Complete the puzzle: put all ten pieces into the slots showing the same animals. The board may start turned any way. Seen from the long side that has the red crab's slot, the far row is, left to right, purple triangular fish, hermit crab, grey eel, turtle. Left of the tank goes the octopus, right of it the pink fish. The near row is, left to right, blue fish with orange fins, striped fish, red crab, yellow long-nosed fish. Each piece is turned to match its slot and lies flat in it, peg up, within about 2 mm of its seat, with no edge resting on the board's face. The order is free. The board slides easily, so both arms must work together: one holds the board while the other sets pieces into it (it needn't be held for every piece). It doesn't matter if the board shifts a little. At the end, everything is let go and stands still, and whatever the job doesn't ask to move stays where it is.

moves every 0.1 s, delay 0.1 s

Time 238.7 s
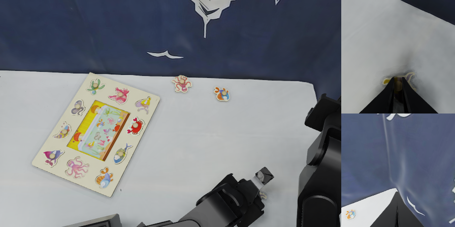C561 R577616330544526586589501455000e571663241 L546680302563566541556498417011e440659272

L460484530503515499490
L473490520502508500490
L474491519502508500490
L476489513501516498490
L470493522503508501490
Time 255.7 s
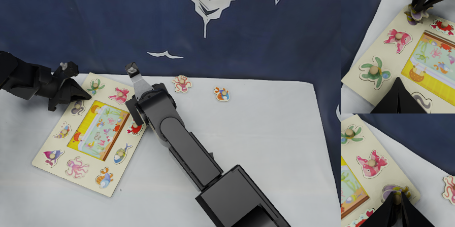C561 R480680361476577559586489549011e547654278 L443684364574566512515500401000e393608302

R502503499
R501503499
R501503499
R501503499
R501502499
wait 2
R500504501
R499506503
R498506503
R498504503
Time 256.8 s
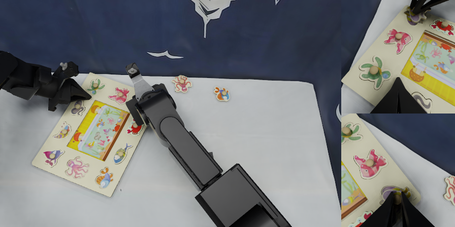C561 R481682362476578558586489549011e547654279 L443684364574566512515500401000e393608302

R497501504e502494509
R496502503e502493510
R497501503
R499502502
R499501502
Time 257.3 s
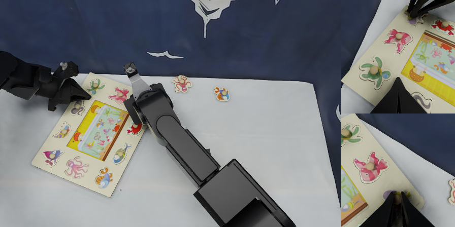C561 R479682363476577559587490549011e546652281 L443684365574566512515500401000e393608302

hold
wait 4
R500501500500499499515
R501501500500499499515
R500500500500500499513
R500497501
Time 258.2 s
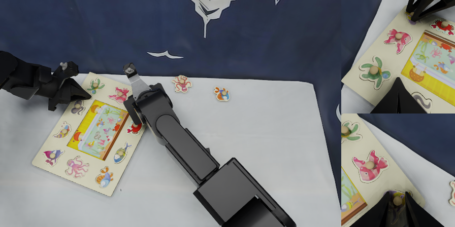C561 R479683363476578558586489549024e546652281 L443684365574566512515501401000e393608302

R499497501
R500497501
R500498501
R501491498
R503485494
R509476484
R518475475
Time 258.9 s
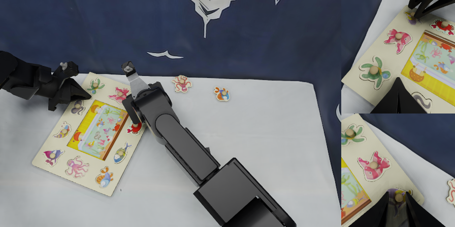C561 R479679361476578558586489550025e547652281 L443684365574566512515501401000e393608302

R515488480
R505497491
R500500497
R500501498
R500501498
R500501498
R501501498
R501501498
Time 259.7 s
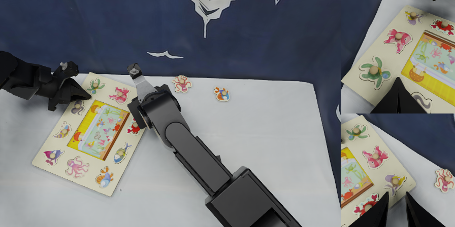C561 R483674356476577559586489550025e552654278 L443684365574566512515500401000e393608302

R501502498
hold
hold
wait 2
R506494493501502501500 L500492504
R511487485502504502500 L500484509
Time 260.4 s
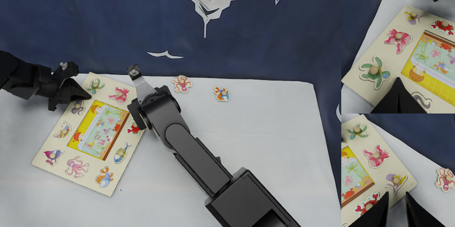C561 R483674355477577559586489549025e552655276 L443684364574566511515500401000e393608302

R514487475503505505500 L511480509501498500500
R516489471505507506500 L522477509502495499500
R515493472504507505500 L526476504504497497500
R514495473504507505500 L525482499503497498535
R516492474506508505500 L527481501503494498535
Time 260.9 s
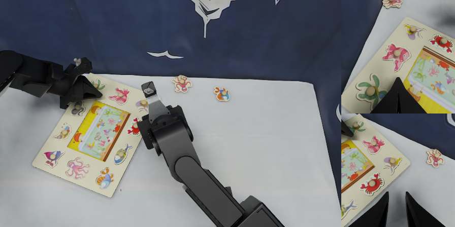C561 R490671343480572566592491538025e557660263 L452680364573568513520498402004e392610300

R517495470505507505500 L533479501504494497526
R510498481502504503500 L523481500503498497506
R510496482503504503500 L521483500503498497500
R515493480505507503500 L525483506503494498500
R518499468504507504500 L537481499502496497500
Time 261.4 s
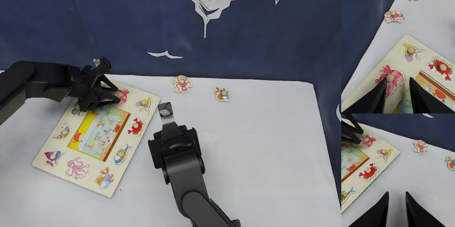C561 R498669332485565574597494525025e559664249 L464678363571567521530499404034e391616296

R510502479502504502500 L529483499502498497500e505512497
R509498481502504502500 L530481501503498496500e507513497
R513493479505507503500 L529483505504495497500
R516499468504507504500 L538482502503496497500
R509503478502504502500 L528483501503498497500
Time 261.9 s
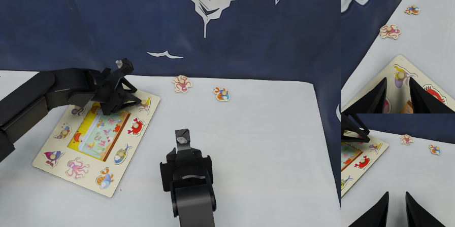C561 R506668317492559581599497512025e562666232 L480676361570566527538499407034e395623295

R510500483503504501500 L528482502503498497500
R513496482506507502500 L526485505503494499500
R516502470504508503500 L538483502503495497500
R508505479500504502500 L530483499503499497500
R506501487501502501500 L525485503503498498500
